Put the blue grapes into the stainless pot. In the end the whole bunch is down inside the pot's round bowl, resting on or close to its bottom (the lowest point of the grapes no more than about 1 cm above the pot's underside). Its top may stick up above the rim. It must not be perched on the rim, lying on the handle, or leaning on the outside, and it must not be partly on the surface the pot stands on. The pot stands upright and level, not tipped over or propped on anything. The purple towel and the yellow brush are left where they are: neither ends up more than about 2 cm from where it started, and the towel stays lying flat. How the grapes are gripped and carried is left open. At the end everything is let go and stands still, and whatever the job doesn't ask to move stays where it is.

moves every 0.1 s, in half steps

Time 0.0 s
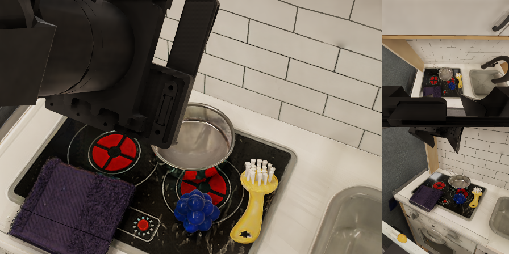C553 R485595324532569565590499456073

R512528503498502502486
R523554506498504502486
R524560504496504502494
R526590501491504505507
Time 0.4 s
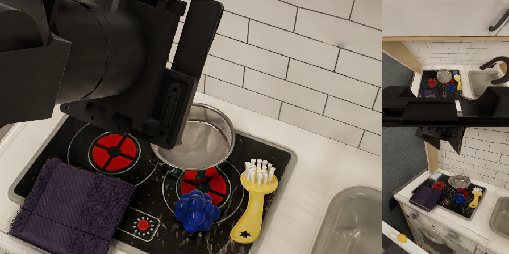C553 R488596325535567566589499454061

R526604505489504505500
R531620507489504507500
R521602506487502507500
R520598504489500505500
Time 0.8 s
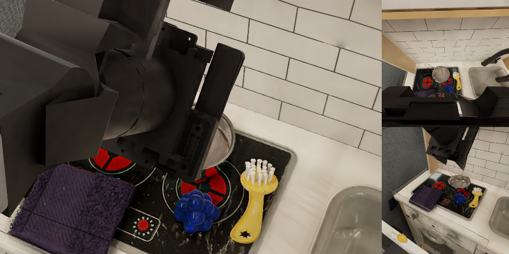C553 R492609326536570562587499451059

R519592506494500503500
R520600504493500505500
R516602500491500507500
R508576499491498505500
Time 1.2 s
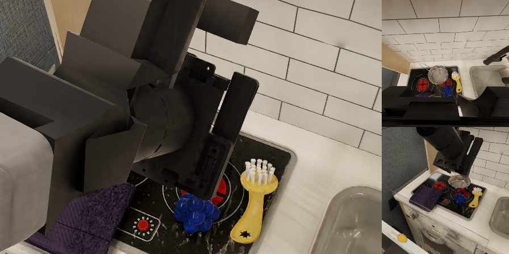C553 R496617327537570561586499449059

R502564496493498505500
R500560496493500505500
R499570492491500505500
R495576485487500509500
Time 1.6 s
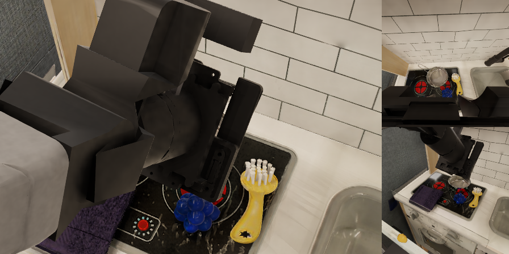C553 R497621329537569562586499449059

R494572483487500509500
R495564485489502507500
R495562485489502507500
R496564483489502507500
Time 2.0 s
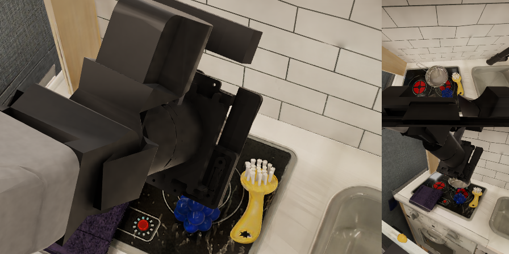C553 R497624330537569562586499449059

R496564481487502509500
R494558479487502509500
R494552479487502507500
R492548479489502507500
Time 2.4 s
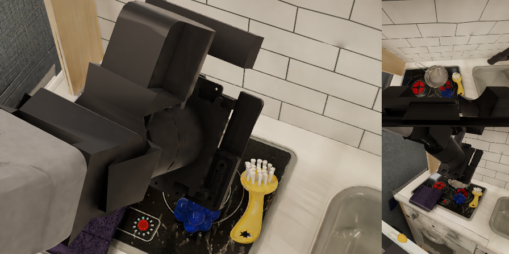C553 R498626330537569562586499449059

R492548479489502507500
R490548477489502507500
R492542479489502507500
R495526485493502505500
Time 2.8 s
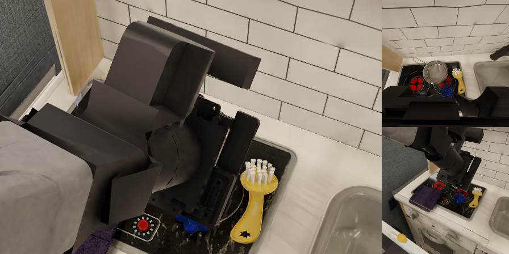C553 R497631327536573559586499449059

R498508496
hold
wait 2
R502522500
R506540503
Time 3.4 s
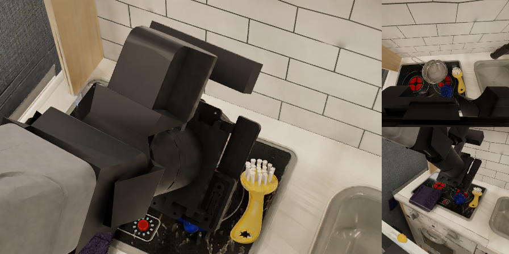C553 R497633327536573558586500448059

R508550503
R508534505
R509518513
R512508519507498495500
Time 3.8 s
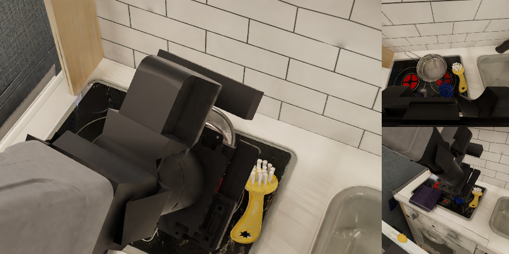C553 R497640326535575556585500448059

R510514517506498497500
R507518513
R505516511
R507512511
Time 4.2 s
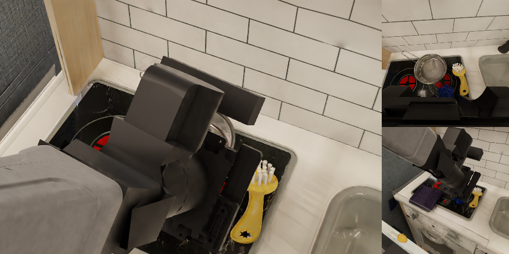C553 R498643327535575556585500447059

R507512513
R505512511
R503508510
R503502508
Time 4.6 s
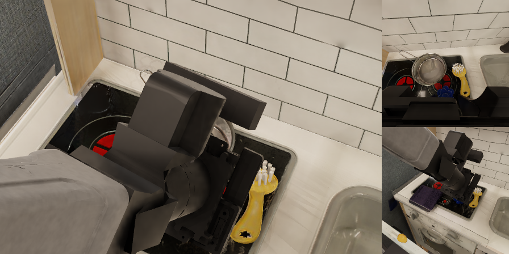C553 R498645328535574557585500447059

R501498508
R501498506
R501498506
R499500506
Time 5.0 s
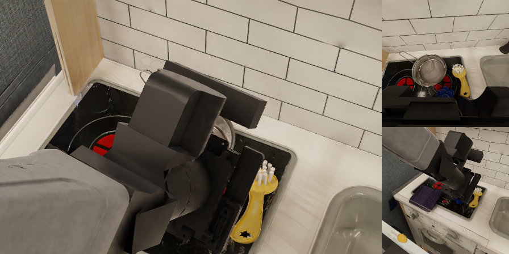C553 R499645328536574557585500447059

R500500504
hold
hold
hold
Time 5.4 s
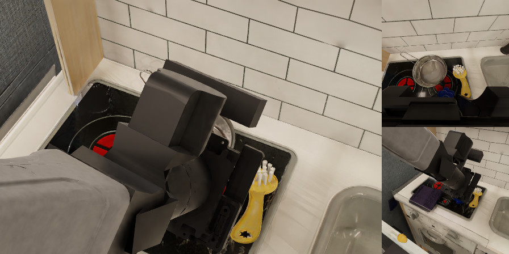C553 R499645329535573558585500448059

hold
hold
R500500498498500498460
R500500498498500498460
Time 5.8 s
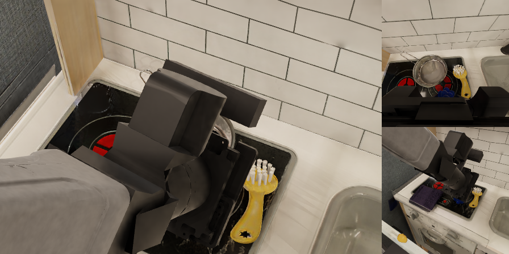C553 R499645329535573558585500448046

R500500498498500498460
R500502498498500500463
R500502498498500500464
R500502498498500500464
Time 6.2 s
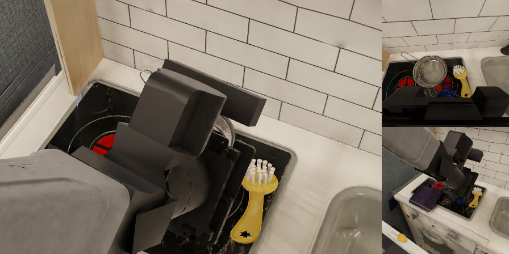C553 R499645329535573558586500448037

R500476498
R500450500498498500490
R497412512498494500490
R497374526500492500490
R500376558506492497490
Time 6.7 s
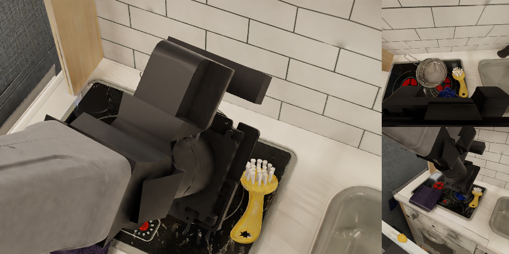C553 R499640329534576556586499449037

R496402574506492497490
R485444569500492502490
R484480539493496505490
R489506527493498507490
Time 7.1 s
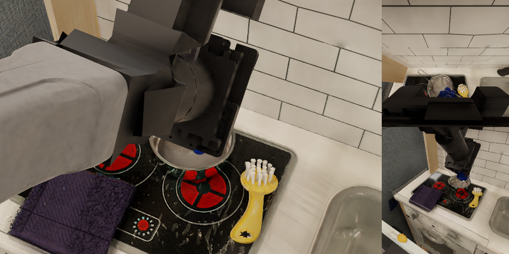C553 R499628342532572562589499455037

R492512523493500505490
R495508534
R496498538502500502490
R498488536
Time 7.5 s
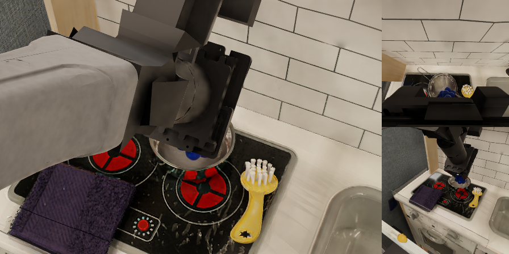C553 R498633344529575559590499457037

R503482530506502499490
R505482533506502499490
R505484531506502499490
R507486533508502499490
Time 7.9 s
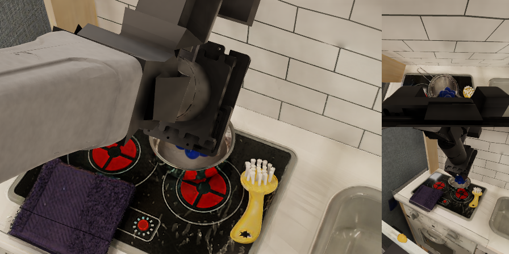C553 R498634345528576558590499457037

R507488533508502497490
R506484535510502497490
R507478533510502497490
R507474531510502497490
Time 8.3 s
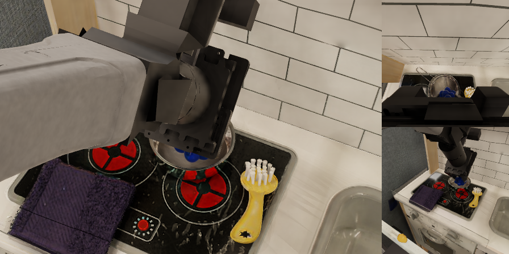C553 R498636346528577558590499457037

R507470531510502497490
R507470531510502497490
R507470529510502497490
R506476523510502497490
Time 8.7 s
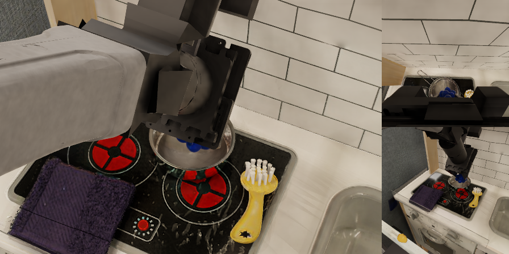C553 R498634349528575560590500457037

R503486512506502499490
R502494504
R500496502
R502496502
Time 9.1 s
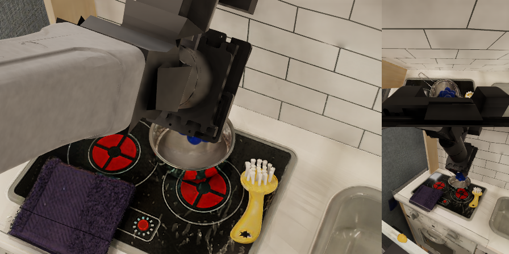C553 R498633350529574561590500457037

hold
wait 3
R500518500
R500532502
R500544504
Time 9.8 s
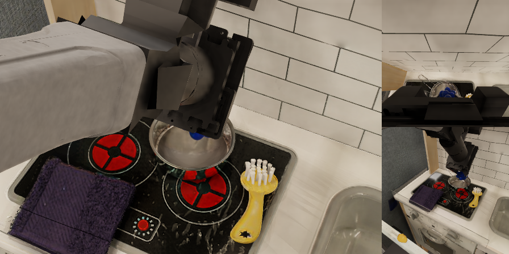C553 R499633351530572562590500457037

R496554498
R493554491
R491548487494500503490
R491546485494500503490
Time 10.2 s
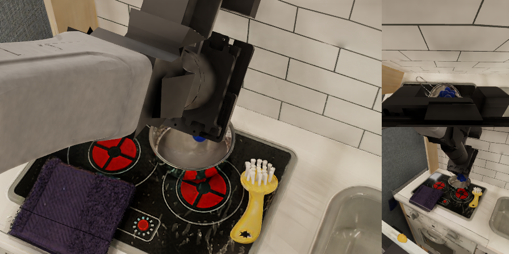C553 R500636353530572563590500457037

R491546485494500503490
R492548483494500503490
R490550483494500503490
R490548481492500503490
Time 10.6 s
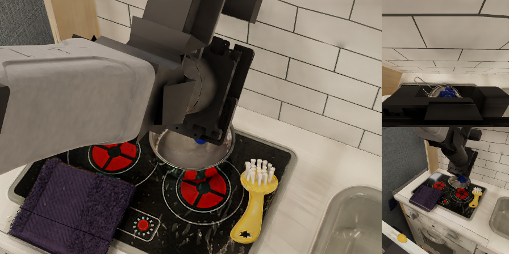C553 R500639354531571563590500457037

R490542481492500503490
R490536481494500503490
R490532481494500503490
R488532479494500503490
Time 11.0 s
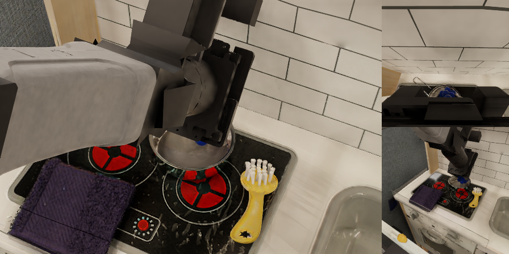C553 R500640354531571564590500456037

R488534479491500505490
R488534477491500505490
R488528481491500505490
R491520487494500503490
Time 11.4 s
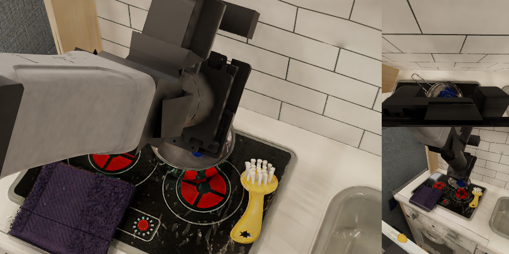C553 R499643352530573562590500456037

R497508494
R498504496
R498502496
R498502496
R498502496
R498502496
R498502496
R498502496
R498502496
R498502496
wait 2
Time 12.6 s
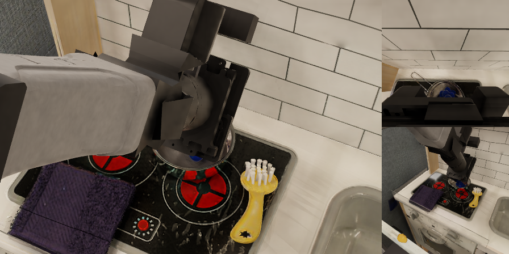C553 R499644351530574561590500456037

R500500500500500500517
R500498500500500500517
R500498500500500500517
hold
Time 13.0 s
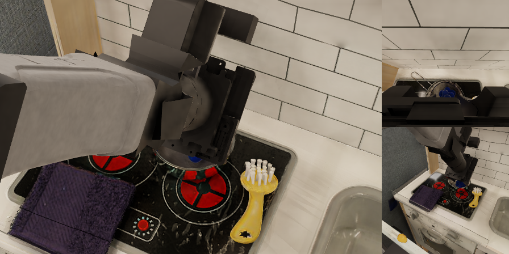C553 R499644351529574561590500456054

hold
hold
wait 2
R498470496
R495442489
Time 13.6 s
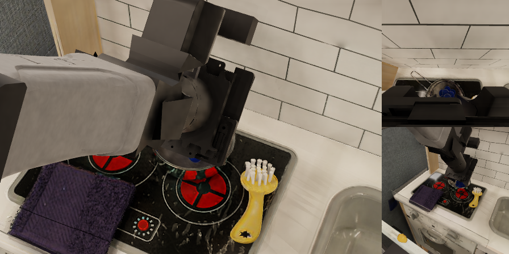C553 R498645350529575559590500456054

R483410468
R477376453506500497500
R478380456511500495521
R478416456508500497521
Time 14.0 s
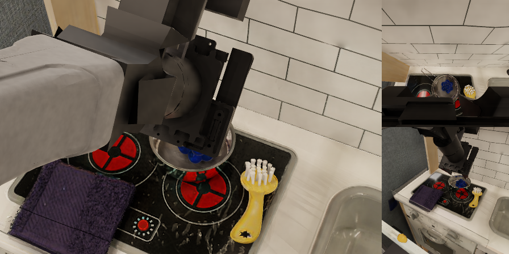C553 R496629345530573562590500456069

R480464458500500500511
R480492458494500503500
R483492466
R489476475
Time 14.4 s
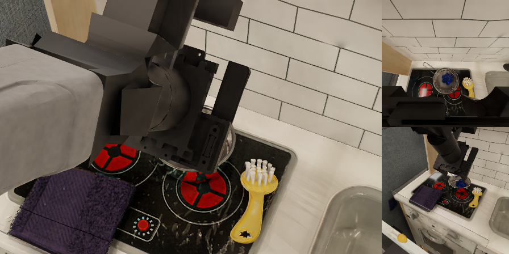C553 R493629339528576559590500456074

R492466483506500497500
R493464485506500497500
R493468485506500497500
R493474487
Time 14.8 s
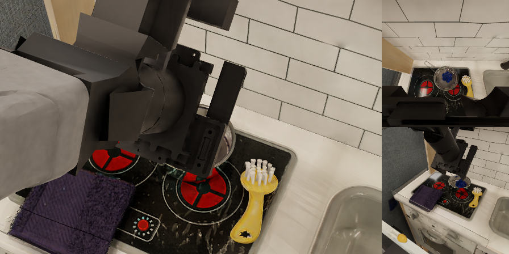C553 R492626337529575559590500456074

R495478489
R497480494
R498480498
R500480498
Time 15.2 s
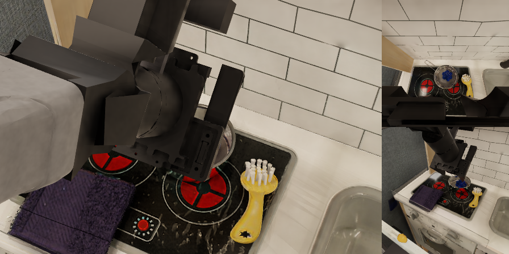C553 R491626336529575559590500456074

R500480498506500497500
R500482500
R500488500
R502496502
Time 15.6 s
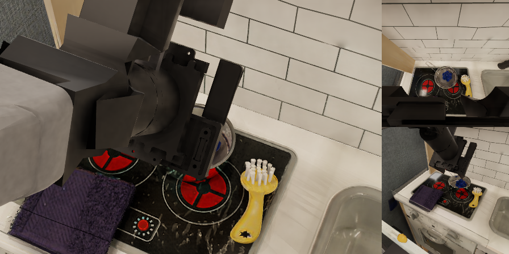C553 R491624335530573561590500456074

hold
hold
hold
hold
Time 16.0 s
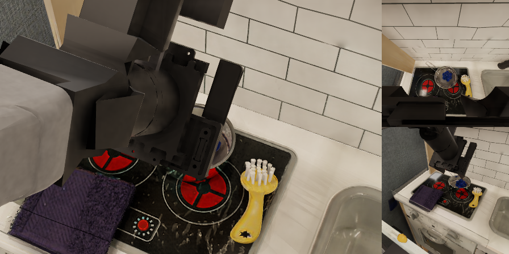C553 R491624335530573561590500456074

hold
hold
hold
hold
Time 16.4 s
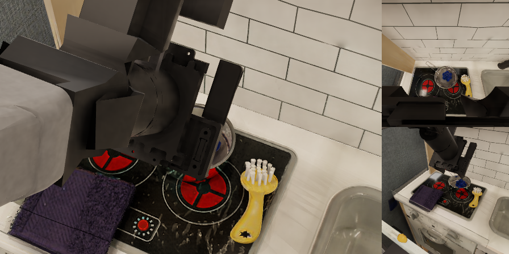C553 R491624335530573561590500456074

hold
hold
hold
hold
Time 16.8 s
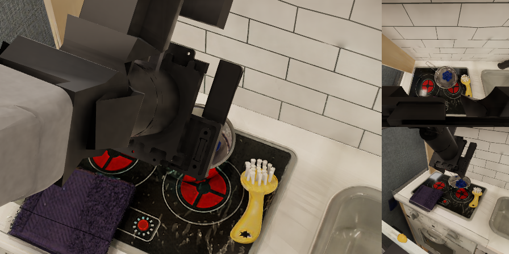C553 R491624335530573561590500456074

done
